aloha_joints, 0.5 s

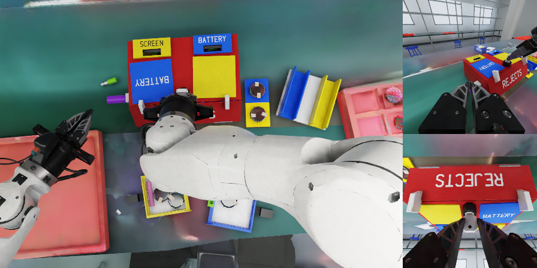R joints 23 -98 -43 -94 -7 18 47, 463 83 155, 59 2 -81, -3 100 0, 25. L joints -29 15 63 -113 -62 -6 -9, 411 301 162, 79 -46 -40, -50 -87 0, 0. Camera 301 -1 868, 9 5 -99, 0 -100 -5
[-0.504, 0.257, 1.096, -1.971, -1.088, -0.105, -0.166, 0.00, 0.405, -1.707, -0.758, -1.638, -0.116, 0.308, 0.827, 0.31]

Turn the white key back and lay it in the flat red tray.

[-0.516, 0.204, 1.161, -1.835, -1.129, -0.210, -0.230, 0.00, 0.405, -1.707, -0.758, -1.638, -0.116, 0.308, 0.827, 0.13]
